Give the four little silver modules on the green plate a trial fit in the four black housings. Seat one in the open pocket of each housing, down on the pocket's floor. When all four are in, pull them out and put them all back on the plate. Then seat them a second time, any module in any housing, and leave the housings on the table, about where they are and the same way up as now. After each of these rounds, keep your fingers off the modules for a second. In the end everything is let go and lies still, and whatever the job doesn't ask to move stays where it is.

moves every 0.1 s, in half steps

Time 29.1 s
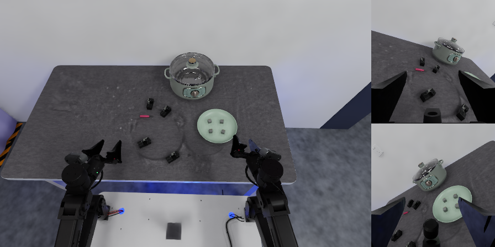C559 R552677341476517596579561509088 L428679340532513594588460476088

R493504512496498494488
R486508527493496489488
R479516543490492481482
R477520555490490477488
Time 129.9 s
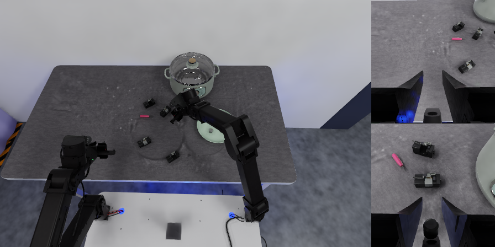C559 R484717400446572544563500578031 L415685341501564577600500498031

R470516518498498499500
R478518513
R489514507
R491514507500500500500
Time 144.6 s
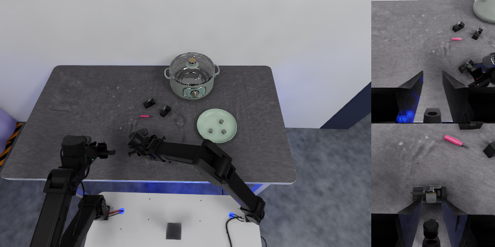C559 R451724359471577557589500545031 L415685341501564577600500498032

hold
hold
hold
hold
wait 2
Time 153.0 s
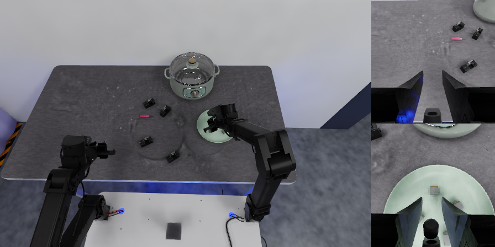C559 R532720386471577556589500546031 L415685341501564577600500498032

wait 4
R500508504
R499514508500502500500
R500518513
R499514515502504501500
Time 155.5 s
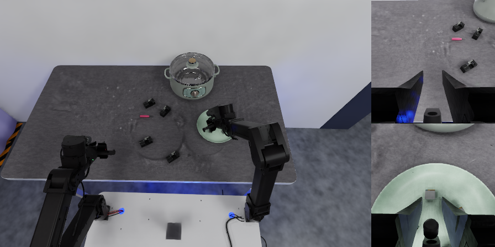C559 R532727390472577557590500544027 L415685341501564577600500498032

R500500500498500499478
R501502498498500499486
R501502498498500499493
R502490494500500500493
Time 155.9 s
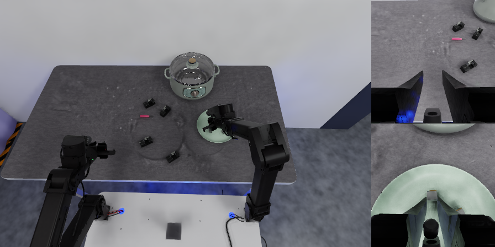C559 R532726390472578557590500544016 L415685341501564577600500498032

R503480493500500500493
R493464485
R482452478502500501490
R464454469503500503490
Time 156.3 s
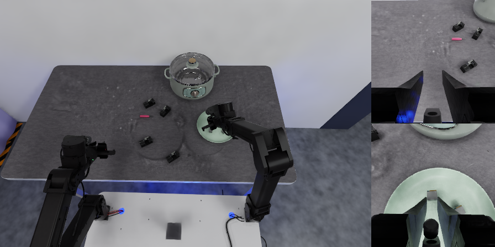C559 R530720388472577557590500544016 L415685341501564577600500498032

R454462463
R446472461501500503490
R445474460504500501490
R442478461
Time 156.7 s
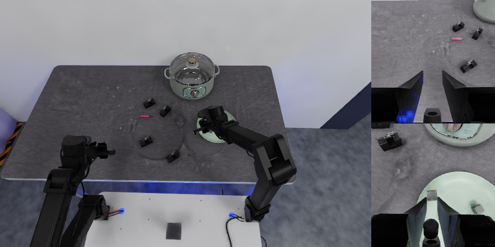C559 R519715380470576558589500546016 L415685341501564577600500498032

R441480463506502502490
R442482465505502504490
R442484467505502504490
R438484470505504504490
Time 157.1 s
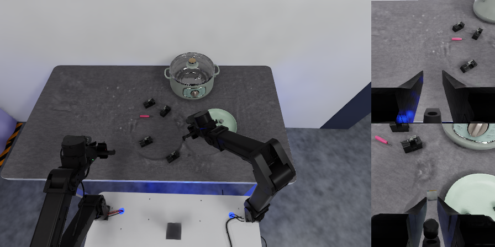C559 R508713373468574559588500547016 L415685341501564577600500498032

R438484470506504502490
R438484472507504503490
R436488472506502502490
R438492472
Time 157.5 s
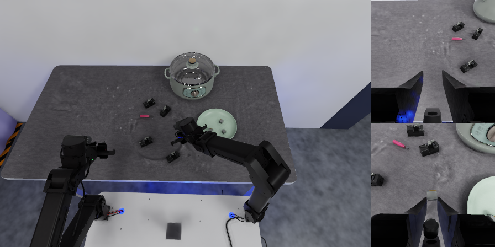C559 R494711366468572561588500547016 L415685341501564577600500498032

R437490474505502504490
R438494472505504504490
R437494474506504502490
R436494476506504502490
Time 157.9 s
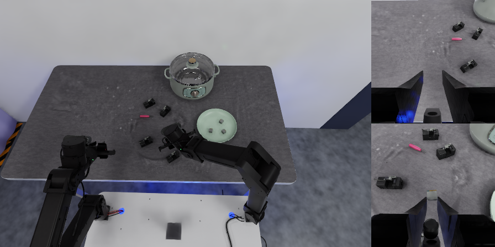C559 R483710361467570563588500547016 L415685341501564577600500498032

R436498476506502502490
R436502476
R436502478506502502490
R437506480506504502490
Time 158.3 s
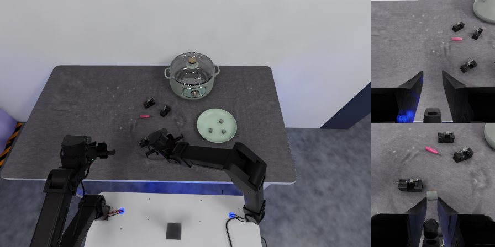C559 R470711356465568564588500548016 L415685341501564577600500498032

R441508486506504502490
R464504493
R471506498
R473506503
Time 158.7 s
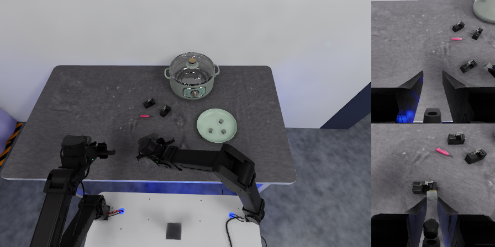C559 R460713353465567565588500547016 L415685341501564577600500498032

R478506500
R482508502502500501490
R483510506
R485508505
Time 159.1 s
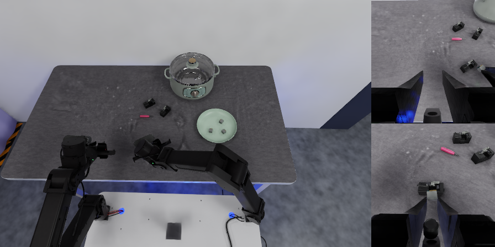C559 R456715353465567565588500548016 L415685341501564577600500498032

R490506509
R492506510504502501490
R494506511
R495506513
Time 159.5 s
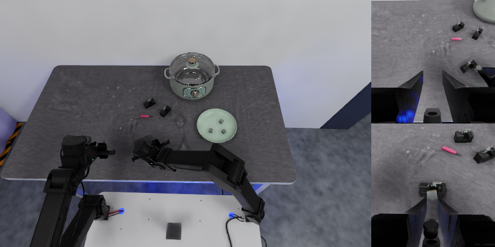C559 R454717354464566566588500548016 L415685341501564577600500498032

R494504515
R499504515
R501502509
R500498506
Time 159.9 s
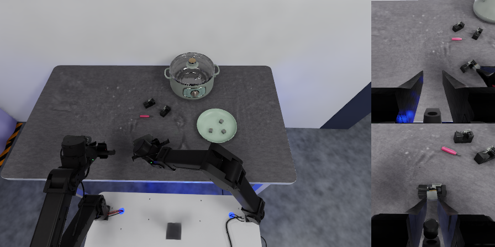C559 R454718355465566566588500547016 L415685341501564577600500498032

R499498504
R500500504
R500500504
R500498504
hold
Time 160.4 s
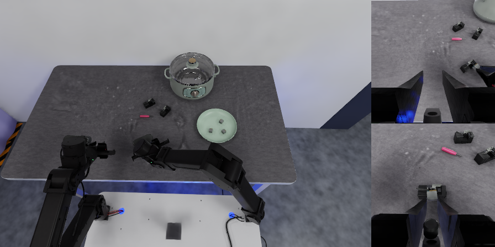C559 R454718355465566566588500547016 L415685341501564577600500498032

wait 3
R497504507
R496506516500504500490
R496514516
R498518510501506498490
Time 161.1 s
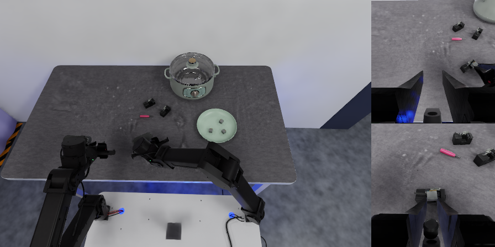C559 R453719358466565567589500546016 L415685341501564577600500498032

R499514504
R499510502
R497510501
R497514501
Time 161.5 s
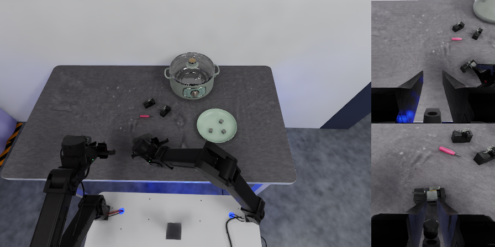C559 R453722359467565568590498544016 L415685341501564577600500498032

R497516501
R499518502
R499516502
R500510500
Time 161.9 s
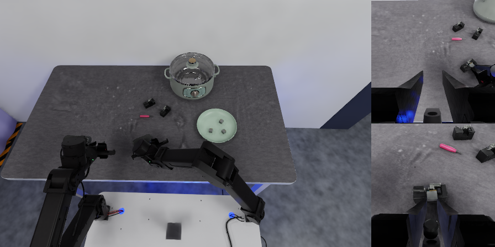C559 R453724359467565568590498544016 L415685341501564577600500498032

R501506498
R501504498
R503504499
R503504499
R501504498
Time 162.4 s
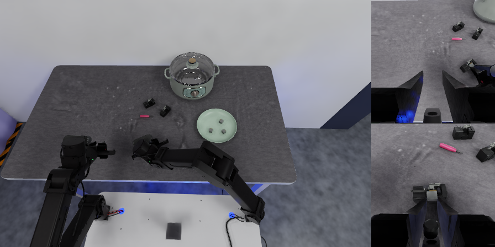C559 R453725359467565568590499544016 L415685341501564577600500498032

hold
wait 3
R501500498500498500516
R501500498500498500516
R499500497500498500512
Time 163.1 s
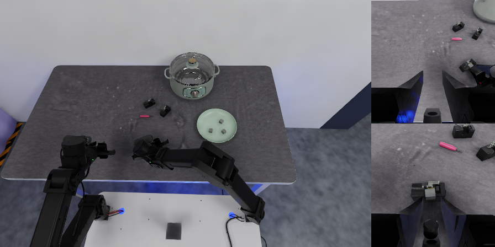C559 R453725359467565568590499544030 L415685341501564577600500498032

hold
hold
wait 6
R504490495
R506480489
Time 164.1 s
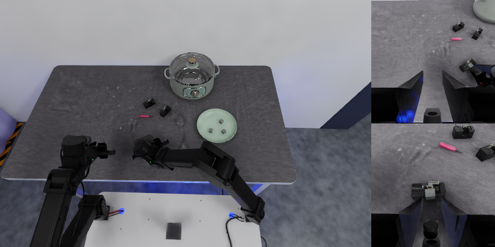C559 R453724359467565568590499544030 L415685341501564577600500498032

R519468488500498500500
R534466489498496499500
R553470496496492499500
R562474504497490497500
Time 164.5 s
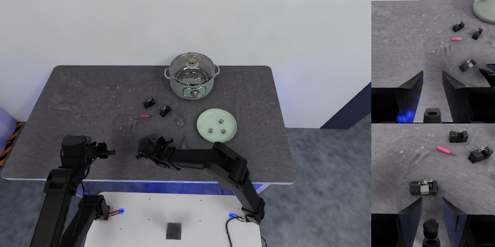C559 R460718357464566566588500548030 L415685341501564577600500498032

R572480514499492497500
R567482515500490500500
R566486517500490500500
R567486521500490500500
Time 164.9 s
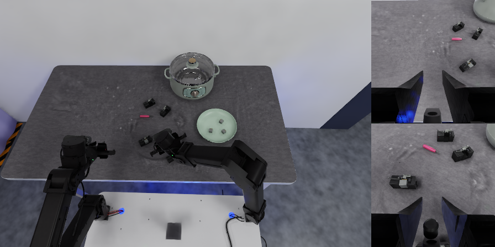C559 R474715360462567564585500552030 L415685341501564577600500498032

R567490521500490500500
R566492518498488499500
R565492520499488497500
R565492520501488498500
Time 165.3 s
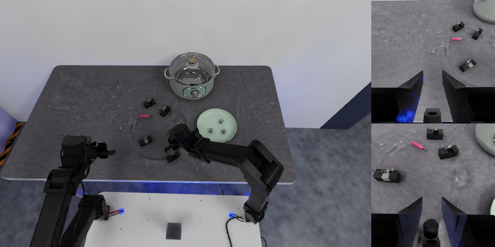C559 R488713363459568561582499557030 L415685341501564577600500498032

R567496521500488500500
R567498521498488499500
R564496522500488500500
R565498520498488499500
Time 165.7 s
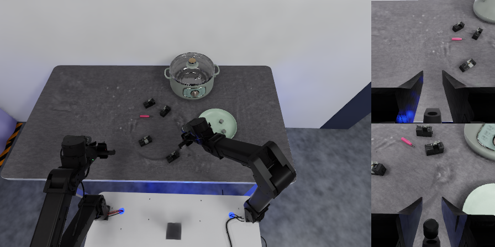C559 R499713367456568558580500560030 L415685341501564577600500498032

R565500520498486499500
R567502521498486499500
R565504520498486499500
R565504520499488497500
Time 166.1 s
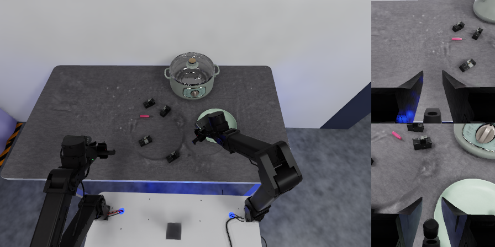C559 R514713373453569554575500566030 L415685341501564577600500498032

R563504520498486499500
R562506521498486499500
R562508523498486499500
R562510523498486499500
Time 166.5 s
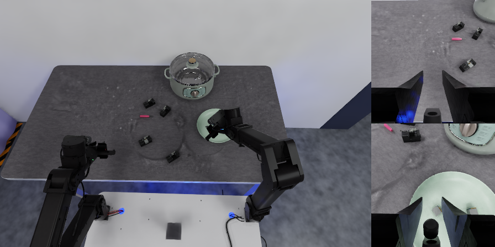C559 R527715378450570551571500570030 L415685341501564577600500498032

R561510525498486499500
R559512524497486501500
R557516524497486501500
R552518522497488501500
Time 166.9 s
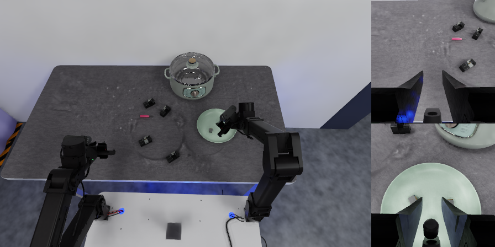C559 R540717383448571547567500574030 L415685341501564577600500498032

R530514511497490501500
R522514510497490501500
R520516514497492501500
R515514510497494503500
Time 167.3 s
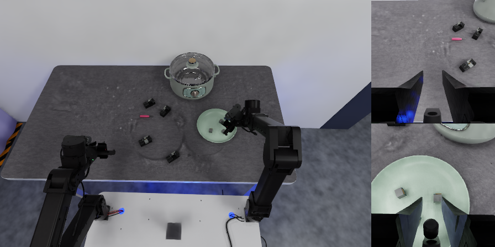C559 R545720386447572545564499577030 L415685341501564577600500498032

R509516505497496503500
R502516507499494504500
R500514504
R498510506
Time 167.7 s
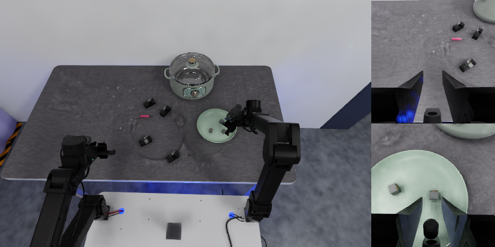C559 R546723388446572543563500578030 L415685341501564577600500498032

R493510506
R492510503
R492510503
R490512505
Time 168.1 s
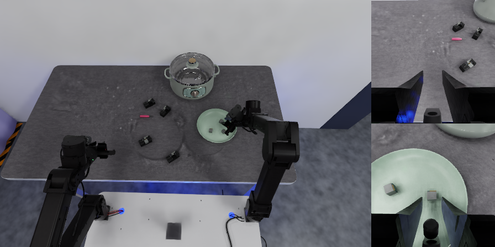C559 R546725389446572544563499578030 L415685341501564577600500498032

R490512503
R493506502
hold
hold
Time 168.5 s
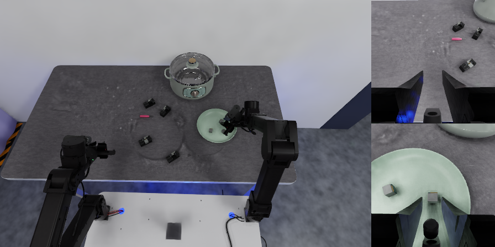C559 R545726389446572544562499579030 L415685341501564577600500498032

hold
hold
hold
hold
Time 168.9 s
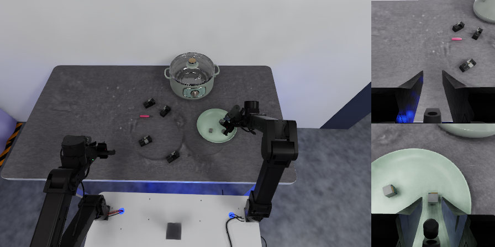C559 R545726389445571543562500579030 L415685341501564577600500498032

hold
hold
R500500500500500500478
R500500500500500500478
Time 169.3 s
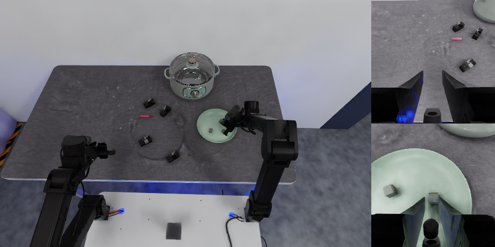C559 R545726389445571543562501579019 L415685341501564577600500498032

R500500500500500500487
R500500500500500500493
R503488499500500500493
R506478496500500500493
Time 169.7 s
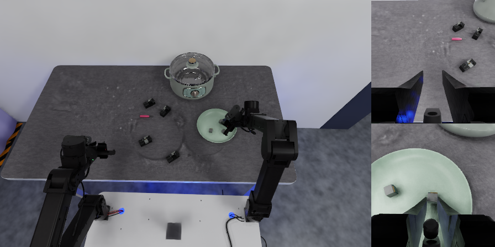C559 R545726389445572543562501579017 L415685341501564577600500498032

R494464498
R483454500504498501490
R459456506505500504490
R441462508504500506490
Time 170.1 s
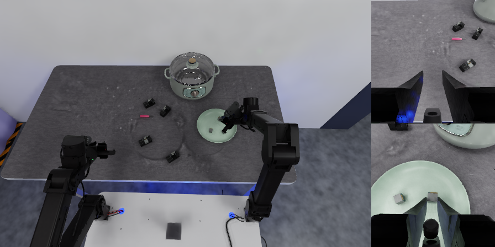C559 R540719389443570543561502579016 L415685341501564577600500498032

R433468513504500506490
R435472518507502505490
R435476520507504503490
R435480520507504503490
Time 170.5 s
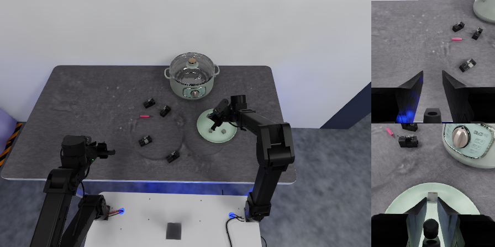C559 R528715390440567543560502580016 L415685341501564577600500498032

R434482522507504503490
R434488522505504504490
R433492524505506504490
R433492524505506504490
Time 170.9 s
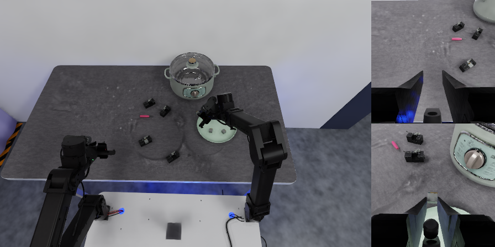C559 R515713393438564545560502580016 L415685341501564577600500498032

R433492524507504503490
R433492524507504503490
R433496526507504505490
R433498526507506505490
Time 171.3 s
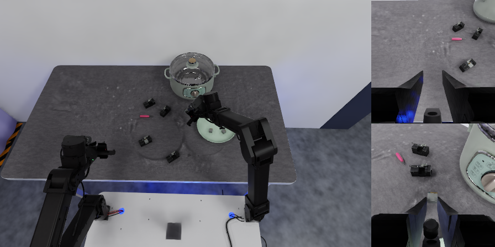C559 R499712397436561546560502580016 L415685341501564577600500498032

R433500524507506505490
R440500524507504503490
R463500520506504502490
R470502517506504502490
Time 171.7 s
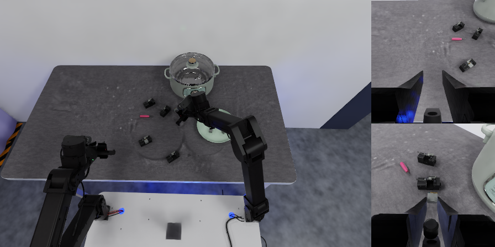C559 R488713398434559547559502581016 L415685341501564577600500498032

R473504520506506502490
R478502518504504501490
R478502513
R481502512504504500490
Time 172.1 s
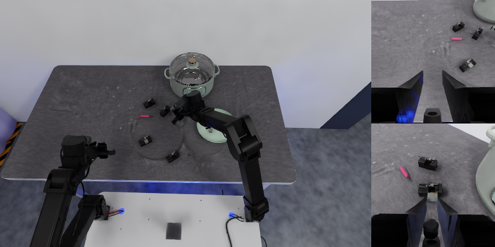C559 R483714400433557548560502580016 L415685341501564577600500498032

R487506512504504500490
R491506512504504500490
R492504514504504501490
R493504512504504501490
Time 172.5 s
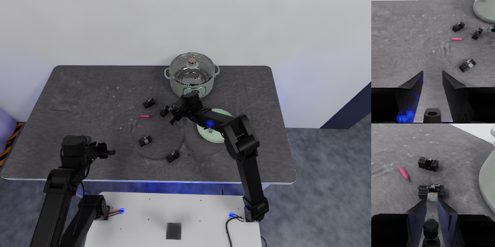C559 R480716401433557548560503580016 L415685341501564577600500498032

R493506512
R491506514504504500490
R493504512504504500490
R496502509
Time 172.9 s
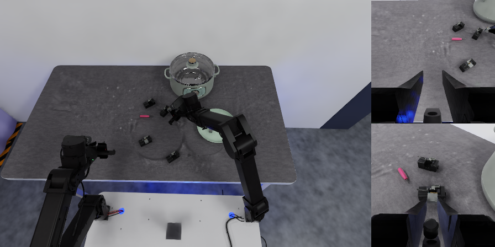C559 R478717402433556549560503580016 L415685341501564577600500498032

R501498509
R503498510
R505498510
R505498510
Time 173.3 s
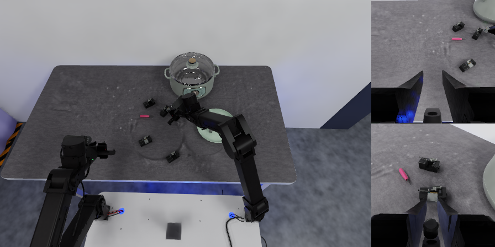C559 R478717402433556549560502580016 L415685341501564577600500498032

R503498508
R502498505
hold
hold
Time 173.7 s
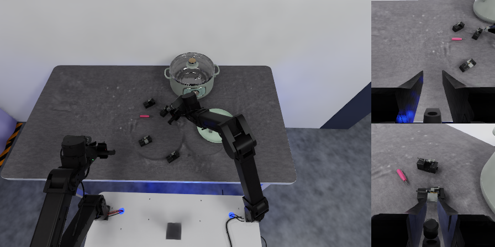C559 R478717402434556550561501579016 L415685341501564577600500498032

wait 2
R492504505501498498490
R485508511
R485516507501494498490
R488522504499494497490
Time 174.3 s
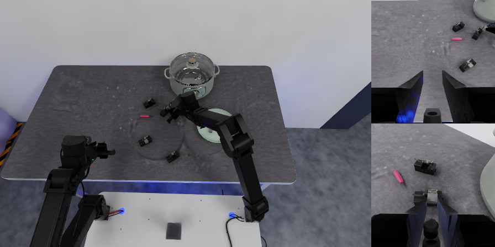C559 R477718405434556550561501579016 L415685341501564577600500498032

R490516498498494499490
R491512495
R491514495
R491516496
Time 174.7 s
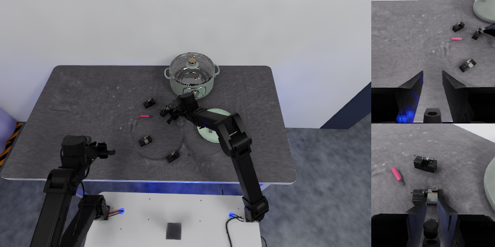C559 R476721406434556550560501580016 L415685341501564577600500498032

R491516496
R493518495
R496524494
R498522493
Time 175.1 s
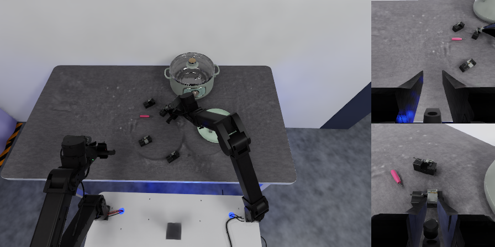C559 R475721407432554550560500580016 L415685341501564577600500498032

R502522490
R502522488495498496490
R502522490495498496490
R502522490495498496490
R502522488495498496490
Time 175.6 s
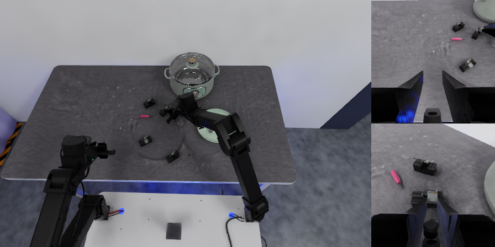C559 R475721407432553551560500580016 L415685341501564577600500498032

R502522488495500496490
R504520491493500495490
R504518491493500495490
R504520491493500495490
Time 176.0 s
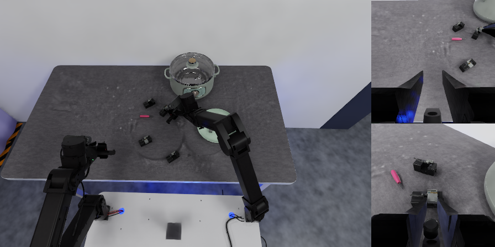C559 R475721407432553551559499581016 L415685341501564577600500498032

R503518493495500496490
R503516493495500496490
R503516493494500498490
R503516493
R503516493
R503516493
R503516493
R503516493495500496490
R503516493495500496490
R503516493494500498490
R503516493494500498490
R503506493494500498490
R503498493494500498490
